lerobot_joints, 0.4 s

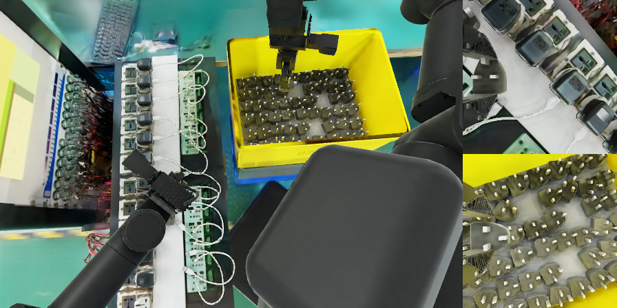R joints -92 -69 103 -95 79 -85 13, 311 -420 94, -17 -9 -98, -45 90 -1, 43. L joints -73 43 -103 -123 133 -1 77, 375 88 73, 32 2 -95, 4 -100 -1, 47. Camera 164 40 817, 17 -20 -97, -76 -65 0
{"right_j1.pos": -92.1, "right_j2.pos": -68.9, "right_j3.pos": 103.1, "right_j4.pos": -95.2, "right_j5.pos": 79.1, "right_j6.pos": -85.4, "right_j7.pos": 13.5, "right_grip.pos": 40, "left_j1.pos": -73.4, "left_j2.pos": 43.1, "left_j3.pos": -103.0, "left_j4.pos": -122.9, "left_j5.pos": 133.0, "left_j6.pos": -0.7, "left_j7.pos": 76.9, "left_grip.pos": 44}

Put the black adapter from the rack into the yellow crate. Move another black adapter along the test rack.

{"right_j1.pos": -92.2, "right_j2.pos": -73.3, "right_j3.pos": 123.5, "right_j4.pos": -100.2, "right_j5.pos": 136.6, "right_j6.pos": -61.5, "right_j7.pos": -32.0, "right_grip.pos": 14, "left_j1.pos": -76.0, "left_j2.pos": 42.7, "left_j3.pos": -105.8, "left_j4.pos": -123.2, "left_j5.pos": 133.9, "left_j6.pos": -2.3, "left_j7.pos": 75.6, "left_grip.pos": 14}
